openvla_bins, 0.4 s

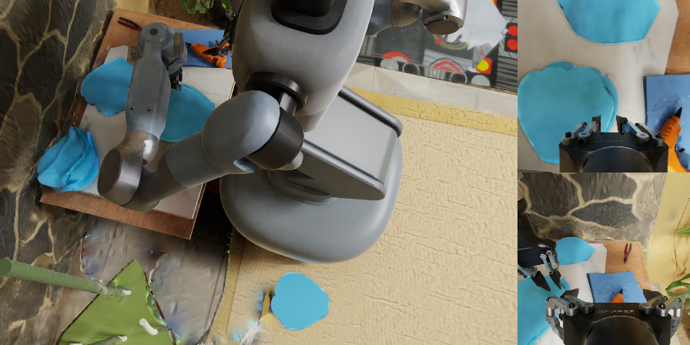R -152 -390 1387, -81 4 58, 17 -94 30, 103. L -233 -260 1417, 1 14 99, 5 -99 14, 26. Camera 1690, 0 -28 -96

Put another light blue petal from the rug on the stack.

128 128 128 128 128 128 255 132 165 107 128 127 126 66
